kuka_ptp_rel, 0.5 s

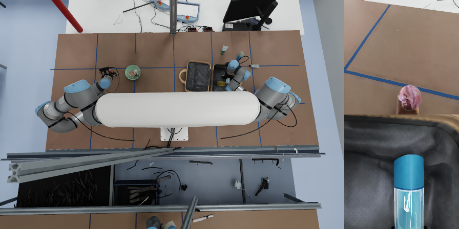R joints 50 -88 100 -78 115 54, 453 -539 23, -2 -21 -98, -14 -97 21, 35. L joints -41 -79 -98 -143 -80 -75, 515 603 82, 62 16 -77, 24 -97 0, 56. Camera -175 29 1620, 18 0 -98, -3 -100 0

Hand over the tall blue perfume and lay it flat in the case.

R: PTP_REL {A1 0.02, A2 0.03, A3 0.04, A4 -0.07, A5 0.00, A6 -0.02}
R: GRIP(0.0)
L: PTP_REL {A1 -1.01, A2 -4.29, A3 7.01, A4 -2.83, A5 -0.78, A6 0.65}
